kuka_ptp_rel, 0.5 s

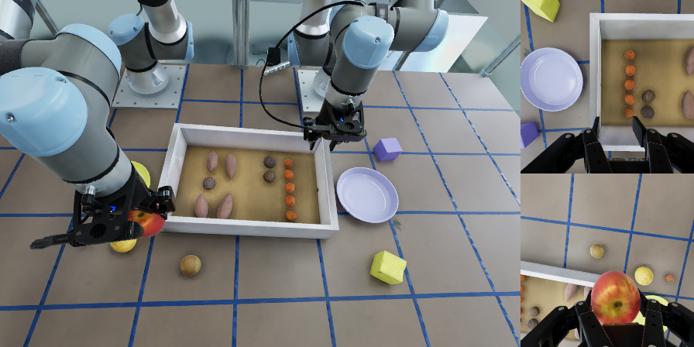R joints 95 -68 81 -105 -90 -3, 640 -177 229, -1 0 -100, 16 -99 0, 66. L joints -92 -85 -120 -64 90 0, 422 227 191, 0 0 -100, -5 -100 0, 53. Camera 813 20 708, -50 6 -86, 2 100 6

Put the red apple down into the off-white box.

R: PTP_REL {A1 13.21, A2 2.97, A3 -3.44, A4 0.72, A5 -0.79, A6 19.90}
R: GRIP(47.7)
L: PTP_REL {A1 2.27, A2 0.34, A3 -0.43, A4 0.11, A5 -0.03, A6 2.27}
L: GRIP(52.9)
